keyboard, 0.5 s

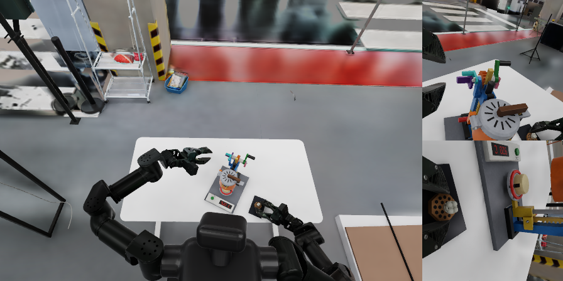R 312 1383 470, -64 48 60, 68 1 73, 40. L 17 1079 637, 76 52 39, -27 80 -54, 31. Camera 1399, 2 83 56, 100 -2 0

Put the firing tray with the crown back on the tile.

R> z27
